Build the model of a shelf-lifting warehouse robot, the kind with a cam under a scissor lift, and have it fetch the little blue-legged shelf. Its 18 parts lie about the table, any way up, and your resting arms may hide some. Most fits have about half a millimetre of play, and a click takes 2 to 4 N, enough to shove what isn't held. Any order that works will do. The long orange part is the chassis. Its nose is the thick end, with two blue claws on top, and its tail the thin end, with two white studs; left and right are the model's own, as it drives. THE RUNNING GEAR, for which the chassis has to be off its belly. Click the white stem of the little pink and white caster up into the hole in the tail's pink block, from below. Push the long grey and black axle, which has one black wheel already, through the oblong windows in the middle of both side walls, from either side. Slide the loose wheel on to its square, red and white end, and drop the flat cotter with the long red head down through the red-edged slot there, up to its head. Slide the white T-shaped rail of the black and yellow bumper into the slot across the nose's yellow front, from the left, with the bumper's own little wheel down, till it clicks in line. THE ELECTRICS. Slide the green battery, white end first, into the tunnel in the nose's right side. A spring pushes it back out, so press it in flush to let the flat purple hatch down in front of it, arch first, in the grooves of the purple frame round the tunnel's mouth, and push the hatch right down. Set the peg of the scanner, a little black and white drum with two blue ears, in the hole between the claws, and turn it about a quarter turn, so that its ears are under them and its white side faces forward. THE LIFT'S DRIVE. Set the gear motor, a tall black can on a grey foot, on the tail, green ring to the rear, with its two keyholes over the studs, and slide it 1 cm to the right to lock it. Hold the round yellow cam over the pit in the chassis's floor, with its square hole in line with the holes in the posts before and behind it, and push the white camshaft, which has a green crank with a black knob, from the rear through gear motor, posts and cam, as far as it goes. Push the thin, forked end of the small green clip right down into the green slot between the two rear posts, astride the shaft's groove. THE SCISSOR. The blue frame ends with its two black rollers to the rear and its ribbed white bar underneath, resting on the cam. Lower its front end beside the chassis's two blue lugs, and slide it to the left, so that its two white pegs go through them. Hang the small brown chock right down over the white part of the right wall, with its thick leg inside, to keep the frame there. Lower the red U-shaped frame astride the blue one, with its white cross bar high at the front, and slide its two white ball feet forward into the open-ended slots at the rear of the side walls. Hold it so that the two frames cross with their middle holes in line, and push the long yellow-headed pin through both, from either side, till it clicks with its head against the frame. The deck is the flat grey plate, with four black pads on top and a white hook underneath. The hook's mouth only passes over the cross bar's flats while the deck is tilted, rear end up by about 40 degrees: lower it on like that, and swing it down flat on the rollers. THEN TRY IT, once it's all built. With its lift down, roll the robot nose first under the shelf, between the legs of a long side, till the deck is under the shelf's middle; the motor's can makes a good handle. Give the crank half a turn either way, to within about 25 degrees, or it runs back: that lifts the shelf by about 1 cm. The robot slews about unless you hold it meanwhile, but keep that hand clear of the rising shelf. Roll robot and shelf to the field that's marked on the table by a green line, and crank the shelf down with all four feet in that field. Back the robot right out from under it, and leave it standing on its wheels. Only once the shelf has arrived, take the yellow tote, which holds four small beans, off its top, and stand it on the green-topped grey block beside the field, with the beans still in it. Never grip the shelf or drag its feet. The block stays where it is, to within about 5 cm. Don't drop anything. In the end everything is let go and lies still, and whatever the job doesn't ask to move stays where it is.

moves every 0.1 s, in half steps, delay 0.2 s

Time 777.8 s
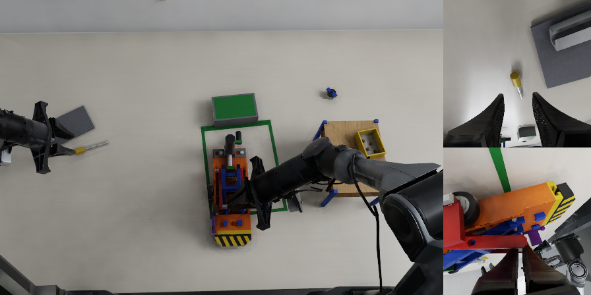C566 R504696305428566480502473404006 L410701342545588515481493598036

L490508494493478496500
L488510493494478494500
L490508496496480495500
L496506500498486496500
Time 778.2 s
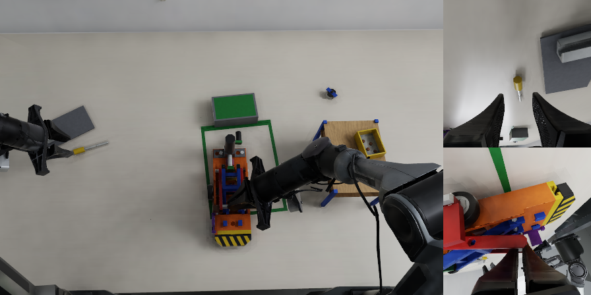C566 R504696305428566480502473404006 L408701341546588516471497596036

L499506502498490499500
L502506501498492499500
L502506501498494499500
L502506501
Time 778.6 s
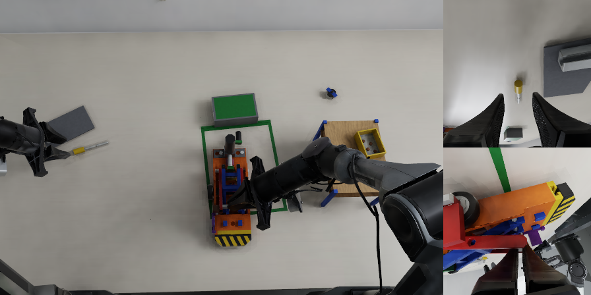C566 R504696305428566480502473404006 L406702341546587517466499594036

L503504502
L502504501
hold
hold
